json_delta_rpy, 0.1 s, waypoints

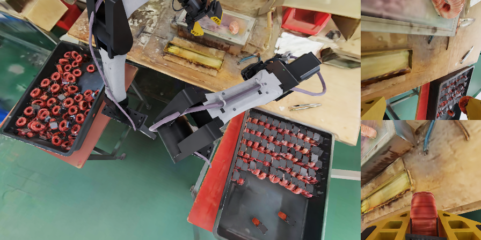R 302 -272 178, 66 24 -71, -27 -80 -53, 19. L 431 -61 195, 14 -69 -71, 12 -70 70, 75. Camera -77 -168 654, 23 12 -96, 41 -91 -1

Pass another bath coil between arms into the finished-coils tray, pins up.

{"right": {"position": {"x": -144.5, "y": -131.3, "z": -15.0}, "rotation": {"roll": -26.1, "pitch": 20.6, "yaw": -39.9}, "grip": 0.00}, "left": {"position": {"x": 95.5, "y": 30.1, "z": -5.9}, "rotation": {"roll": 48.6, "pitch": -34.8, "yaw": -19.4}, "grip": 0.81}}
